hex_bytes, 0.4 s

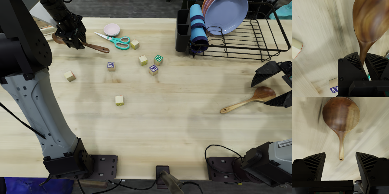R 423 462 225, -32 94 -12, 35 0 -94, 68. L -277 466 463, 0 99 16, 26 -16 95, 15. Camera 526, 0 91 41, 100 0 0

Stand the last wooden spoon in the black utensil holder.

80080080080080080048762A98B6185F28C1A87FFF
